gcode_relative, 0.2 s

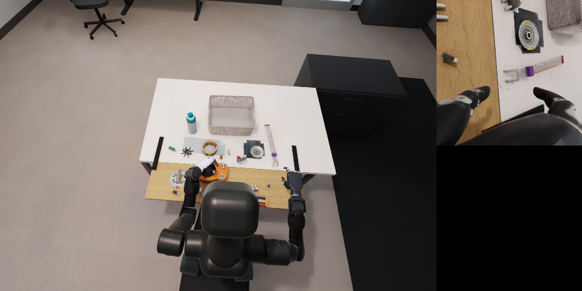R 428 -323 176, 62 32 -72, 77 -6 63, 47, tips -17 87 169, -16 155 178, -33 104 137, -39 104 115, -53 104 115. L 464 63 93, -15 -82 -54, 99 -17 -3, 25, tips 42 108 148, 41 161 145, 50 116 106, 63 116 91, 86 113 82. Camera -88 29 1286, 52 3 -86, 8 -100 2

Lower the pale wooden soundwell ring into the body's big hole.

T1 G91 G1 X0.0 Y0.0 Z0.0 A0.0 B0.0 C0.0 S50.6
T2 G91 G1 X24.0 Y13.8 Z-4.7 A2.4 B1.5 C1.1 S23.4
